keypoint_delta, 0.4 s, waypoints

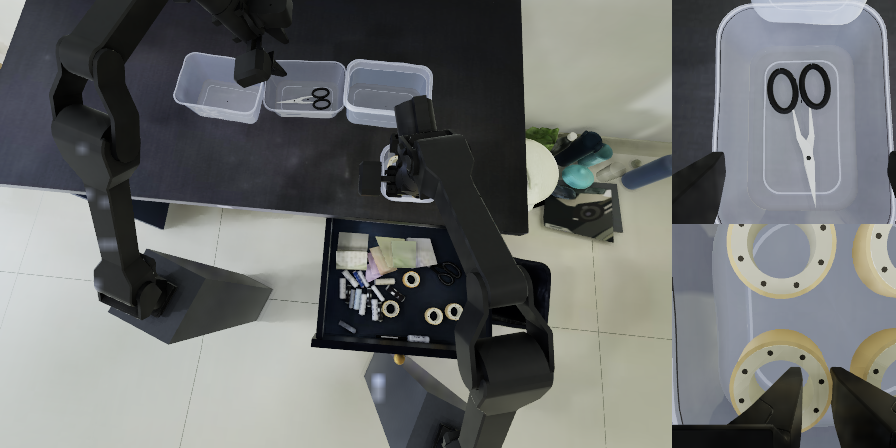R 137 647 223, 3 98 18, 100 -2 -6, 9. L -100 531 437, 48 88 3, -3 6 -100, 63. Camera 675, 0 98 22, 100 0 0

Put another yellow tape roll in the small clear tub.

R499499501485500499515500498 L500500500500501496500500505
